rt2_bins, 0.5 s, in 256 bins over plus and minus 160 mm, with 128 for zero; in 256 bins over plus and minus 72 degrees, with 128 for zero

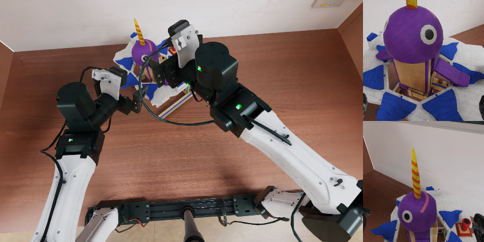R 399 51 386, 80 57 -20, 58 -81 -1, 96. L 378 162 280, 81 -50 -32, -53 -85 0, 96. Camera 72 31 786, 32 -2 -95, -7 -100 0

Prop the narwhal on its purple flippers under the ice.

0 128 128 128 128 128 128 0 128 128 128 128 128 128 1
